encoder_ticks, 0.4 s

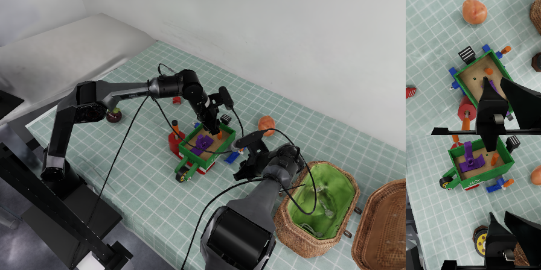R joints 4 94 -65 33 56 -82, 343 -178 138, 19 46 -87, 93 -37 1, 27. L joints -38 121 -112 1 63 0, 411 -11 140, 28 -20 -94, -60 -80 -1, 30. Camera -67 -331 826, 49 38 -79, 61 -79 -1
2090,3119,1306,2428,2680,1119,27,1620,3429,779,2056,2770,2043,30

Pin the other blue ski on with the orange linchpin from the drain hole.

2090,3119,1306,2428,2680,1119,28,1624,3481,782,2055,2715,2044,29
